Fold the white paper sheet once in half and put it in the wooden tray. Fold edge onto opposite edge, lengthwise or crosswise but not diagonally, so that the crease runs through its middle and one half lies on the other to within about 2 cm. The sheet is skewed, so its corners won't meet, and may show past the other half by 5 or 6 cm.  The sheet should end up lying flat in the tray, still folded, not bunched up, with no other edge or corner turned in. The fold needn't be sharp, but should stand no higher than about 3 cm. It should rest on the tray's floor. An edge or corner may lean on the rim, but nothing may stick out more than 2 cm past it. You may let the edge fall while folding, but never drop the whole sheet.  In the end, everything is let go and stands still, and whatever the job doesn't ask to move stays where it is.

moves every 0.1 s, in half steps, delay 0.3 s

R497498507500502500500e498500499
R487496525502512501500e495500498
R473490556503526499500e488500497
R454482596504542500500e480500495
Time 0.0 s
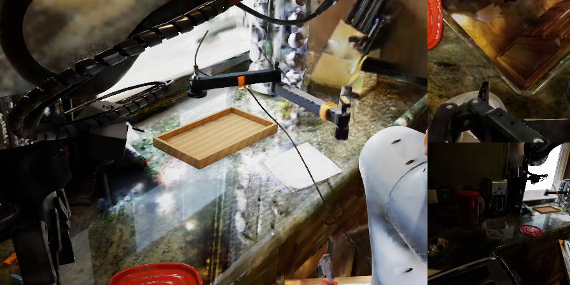C527 R459598363515598487517485403088e565502389

R441472636507556499500e471500496
R434466674508570497500e461500498
R436460708511582496500e453500501
R451456739510594493500e447502507
R470454765510602492500e443504514
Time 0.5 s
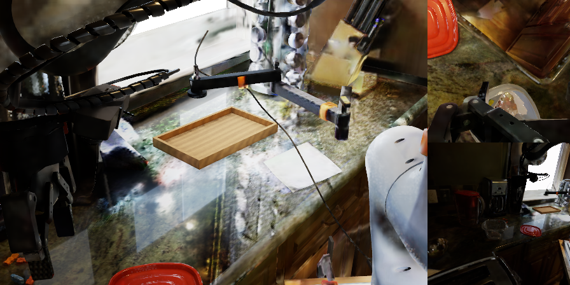C527 R454596377511598486496486401088e564502389

R495450788510610492500e441504524
R502464703506578492500e453504521
R525462711506582492500e456506530
R549458731507594490500e457508537
R587450774509610491500e458510549
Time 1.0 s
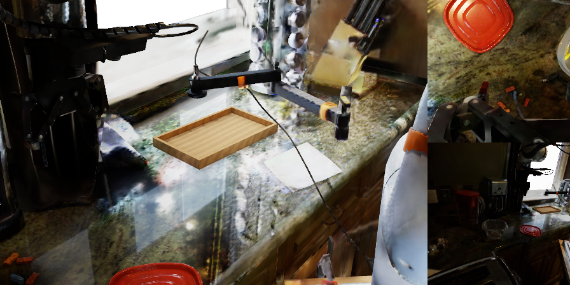C527 R447589419504599487445491417088e558502390

R573462711504582491500e466508542
R602462715503586493500e471510550
R628460716504594491500e476512557
R668454736504606491500e482512564
R632464674501578492500e485512552
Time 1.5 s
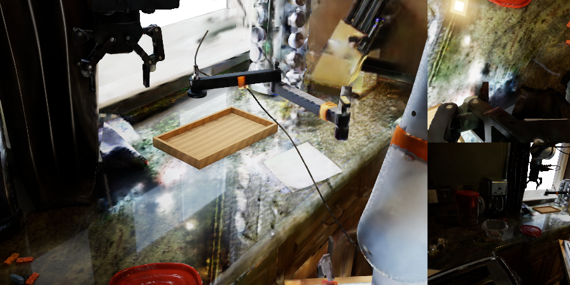C527 R461582469498600491406496466088e553503396

R650464664501578492500e489512554
R662466652501582492500e495514555
R689462654504590491500e502514558
R707462644503588493500e510514560
R700466621501580492500e516514558
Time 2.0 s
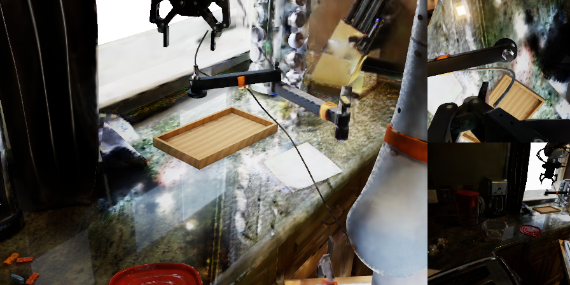C527 R489575506497600496402498521088e553505405

R668472589501566494500e516514551
R625478563498552495500e513512543
R577486539497536497500e508510535
R535492520497520497500e502508525
R507494508497510497500
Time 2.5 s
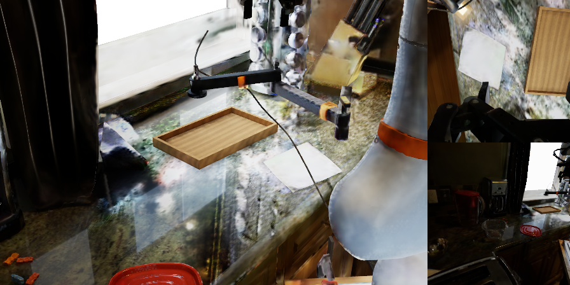C527 R527569530498600501425498566088e555506412

R497496501497506497500
R496496498495504496500
R501496498495504496500
R504496500497504497500
R504498502
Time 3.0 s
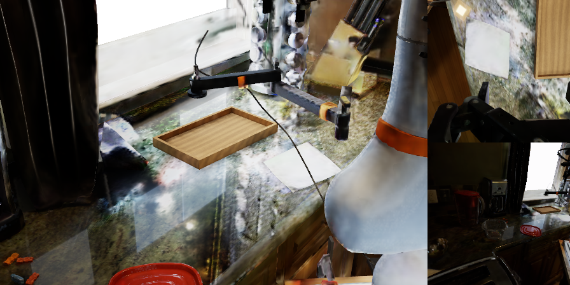C527 R534568534499600502432498573088e556507414

R504498502
R504498502
R504498502
R504498502
hold
hold
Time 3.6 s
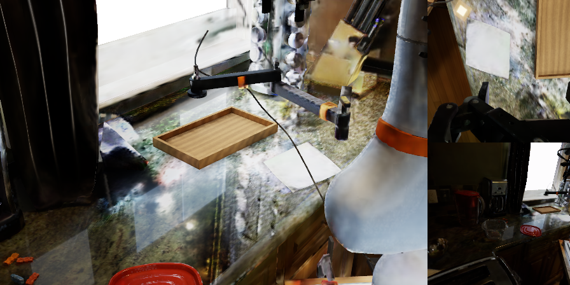C527 R534568534499600501433498574088e556507415

hold
hold
hold
hold
hold
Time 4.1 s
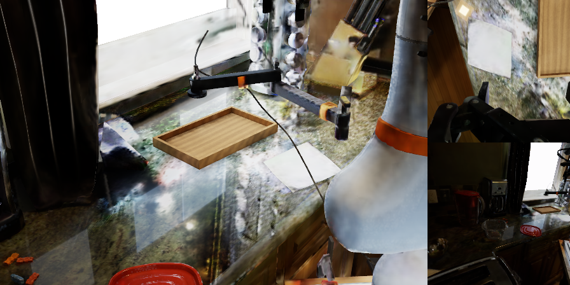C527 R534568534500600500434500575088e556507415

hold
R503530503500498500491
R507558510500498500491
R510584516500498500495
R512600521502498501492
R514608522502496501492
R516604518502496501492
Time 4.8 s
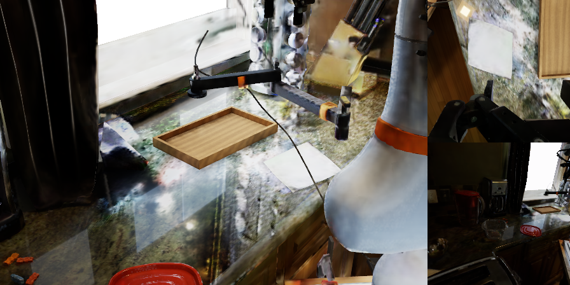C527 R534569534500600499434501575079e556508416

R514602517504494502492
R515598516504494502492
R515596516504494502494
R515596516504494502492
R515598516504494502492
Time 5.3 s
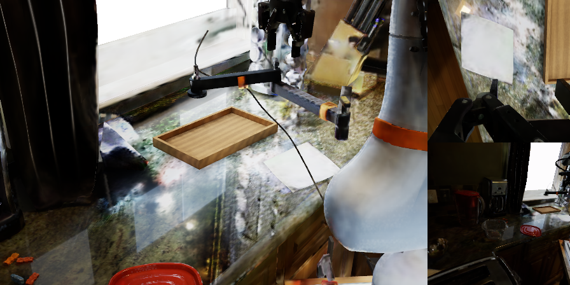C527 R536587539501600498434502576068e556510421

R515598516505494502494
R515598516505494502491
R517598516504494502491
R516596514504494502492
R517596516504494502492
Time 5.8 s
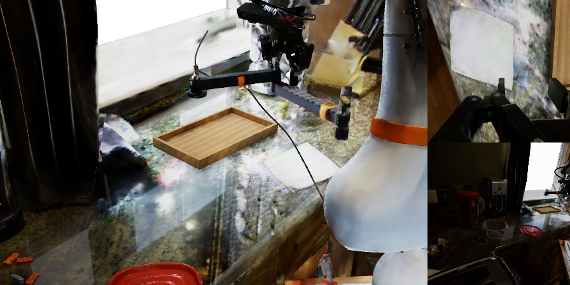C527 R538607543501600498434502575054e555513428

R517596516504494502492
R515592516504494502495
R512588512504494502500
R512578508505494502500
R509568504505496502500
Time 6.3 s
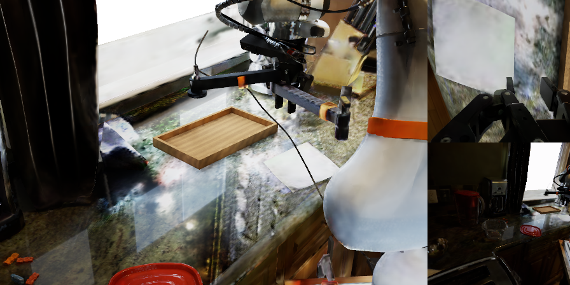C527 R540625546501600498433502574037e555518435

R509548500505496502500
R506538496504496502500
R506530496504496502500
R504526495504496502500
R504526495504496502500
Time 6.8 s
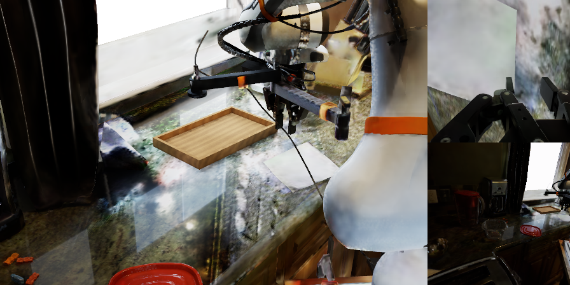C527 R541638548501600498433502574037e554522441

R504524495504496502500
R504524495505496502500
R504522495505496502500
R503520493504496502500
R504514491504496502500
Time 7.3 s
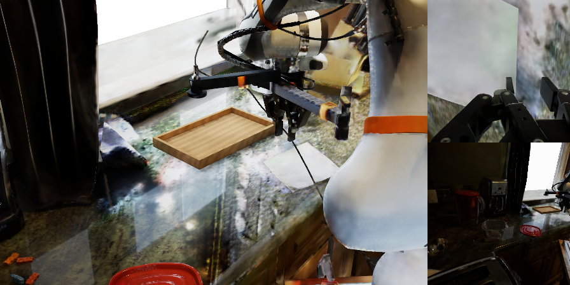C527 R542643549501600498433502574037e554524443

R503508493504496502500
R503504493504496502500
R503502493504496502500
R503502493504496502500
R503502493504496502500
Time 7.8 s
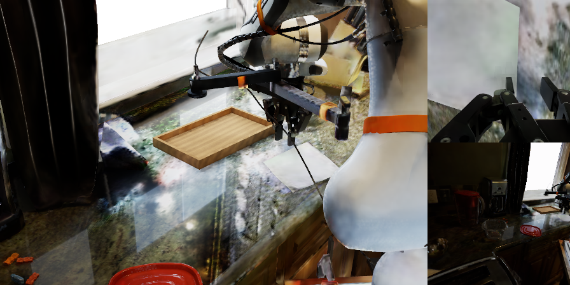C527 R542646549501600498433502574037e554525444

R503502493504496502500
R503502493
R501498492
R501494494
R499492493
R496492494
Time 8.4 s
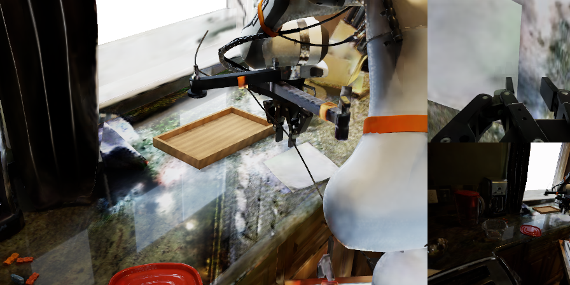C527 R542647549501600499432501573037e554525444

R496492494
R496492494
R497492492
R497492492
R499492493
R499490493
R498490495
R498492495
R499492493
R499492493
R501492494
R500492496
R498492495
R498492495
R498492495
R499498493
R501504494
R501506494
R501512494
R502514495
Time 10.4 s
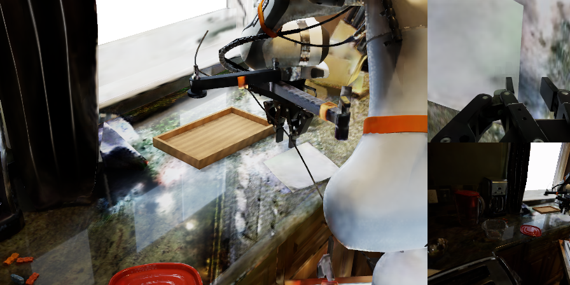C527 R542647548500600499432501573037e554525444

R502514496
R501518498
R500520500
R499520502
R498524504
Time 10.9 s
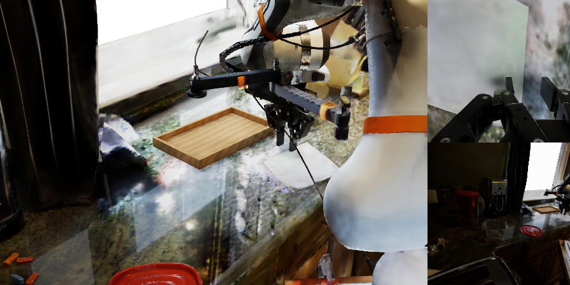C527 R543649547500600499432501573037e554525444

R498526505
R498526505
R498526505
R498532505
R498534505
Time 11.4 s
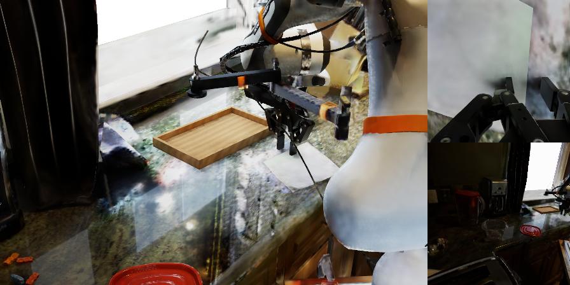C527 R543651547500600499432501573037e554525444

R500500500
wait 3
R500500500
R500498500
R500498500500500500462
R500498500500500500462
R498498499500500500466
R497502497500500500477
R497502497498500499487
R497502497498500499491
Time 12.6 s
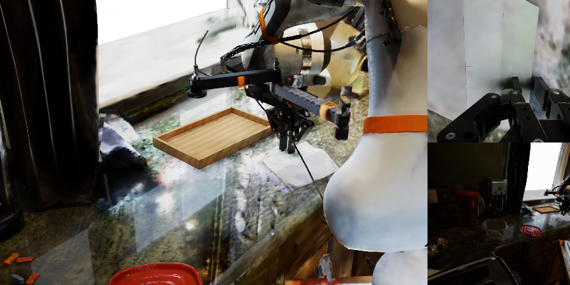C527 R543651547500600500432500573023e554525444

R499502497498500499491
R499502497498500499491
hold
hold
hold
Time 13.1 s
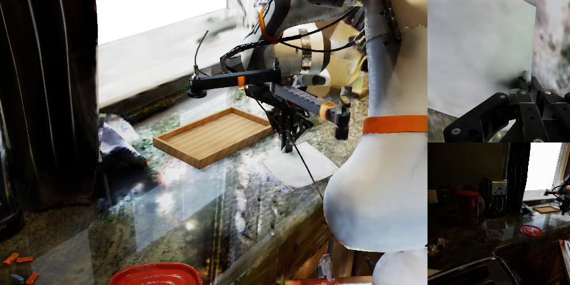C527 R543651547500600500432500573009e554525444

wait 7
R500494500501500503491
R501488498505500504491
R503472499509500509491
R503456497516500514491
R507430494523500521491
R509410491530500527491
R509388484534498531491
R512374479538498533491
R511368476540498533491
R511366476542498532491
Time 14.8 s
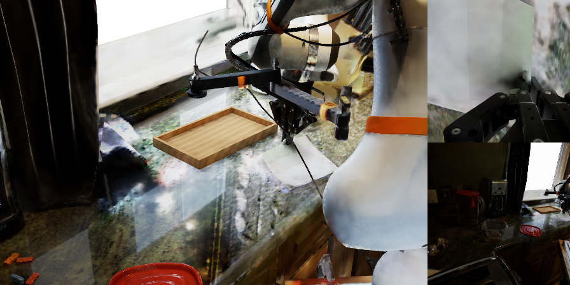C527 R543644548490599508433487573009e556520438

R506370483543498531491
R499374488543498531491
R487384501540496527491
R475392511538496524491
R461412524532496521491
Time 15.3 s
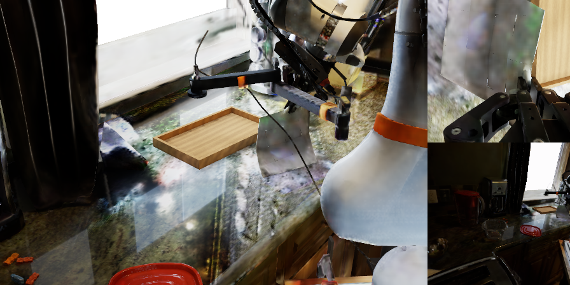C527 R543621547466589530439455566009e561510423

R448428532530496520491
R458452529522498514491
R455466541514498508491
R448472551510498502491
R451478555508500501491
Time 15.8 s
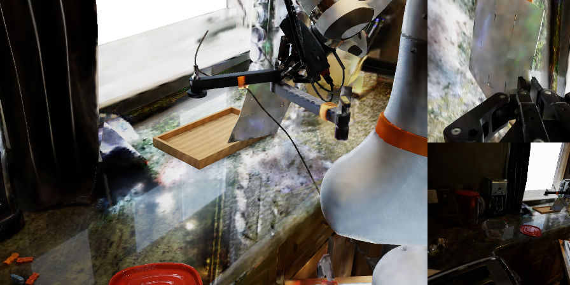C527 R534605550450574545448432552009e560507415

R442492564
R438504569503504499491
R442510570
R438514573501504498491
R435514576
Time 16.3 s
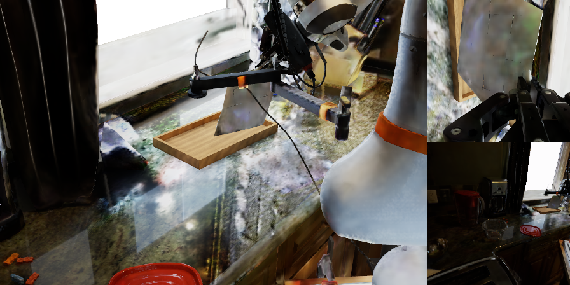C527 R523600554445570546448428547009e559508418

R442514575503504499491
R443512573
R448512571
R457508566503506499491
R470504557503506499491
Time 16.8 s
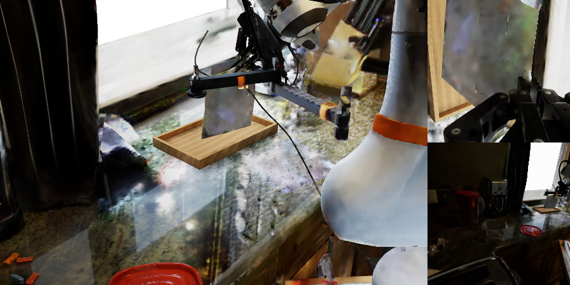C527 R511603561445570545447429546009e557512426

R477502551503506499491
R483500547503506499491
R485498544503506499491
R487498543504506500491
R491500540504506500491
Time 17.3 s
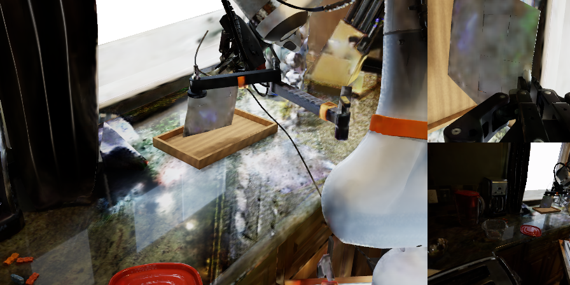C527 R501606568444570544446429545009e555517434

R497498536503508499491
R495498535503508499491
R495498535503508499491
R496498533503506499491
R499498530503506499491
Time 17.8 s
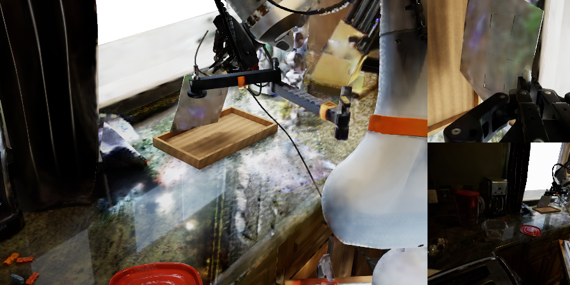C527 R497607571444570544446429545009e554519436

R505496528503508499491
R507496527503508499491
R508494526503508497491
R508494526503508497491
R509496524503508499491
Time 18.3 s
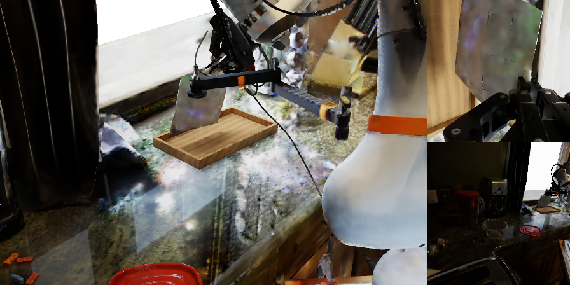C527 R495607572443570543446429545009e553520438

R509496524503508499491
R511496525503508499491
R511496525503508499491
R511496525503508499491
R511496525503508499491
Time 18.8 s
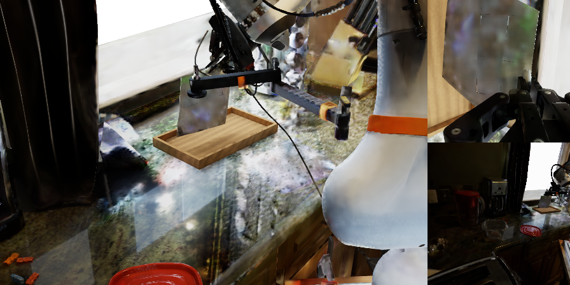C527 R495607572444570543446429545009e553520438

R508496521503506499491
R505498513
R503500508
hold
hold
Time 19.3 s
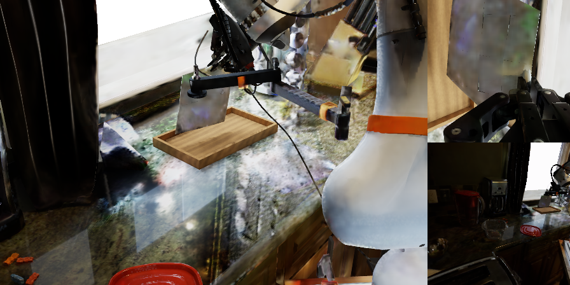C527 R496606574445570546447429546009e553520438

hold
hold
hold
hold
hold
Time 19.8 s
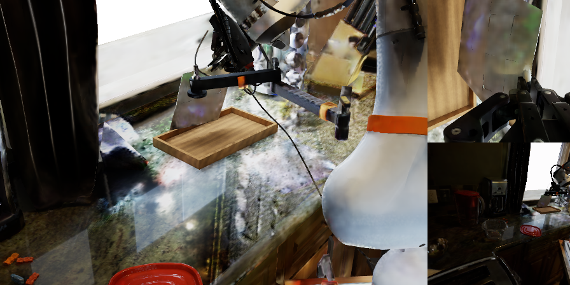C527 R496607575445570546447429546009e553521439

hold
hold
hold
hold
hold
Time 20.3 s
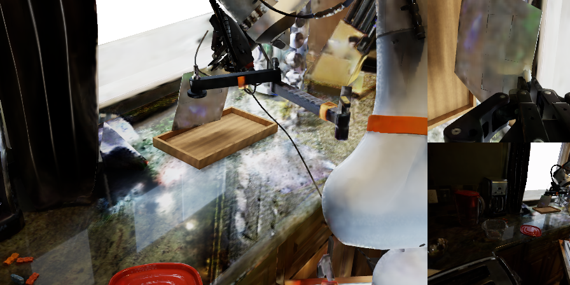C527 R496606575446570546447429546009e553521439

hold
R497522503497500497491
R493544506496500494491
R506552492494500493491
R522552479494500493491
